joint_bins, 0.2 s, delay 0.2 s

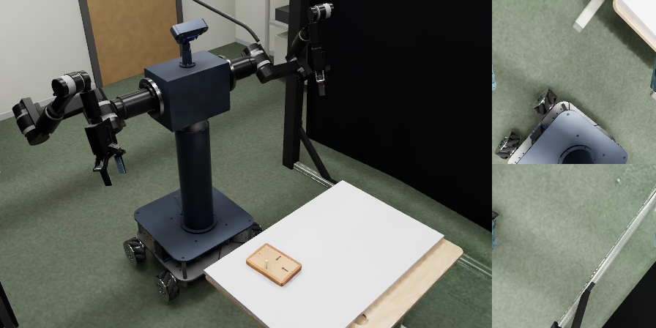R joints 49 -9 -112 99 120 -20, 352 -511 351, 30 2 -95, 57 -81 16, 84. L joints -52 -9 -112 80 -123 120, 353 509 353, 30 -2 -95, 65 -72 23, 84. Torso joints 27. Base. Camera 1644 -1024 1317, -63 53 -56, 64 77 0

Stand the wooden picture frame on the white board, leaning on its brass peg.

128 128 128 128 128 128 255 128 128 128 128 128 128 255 128 136 130 128
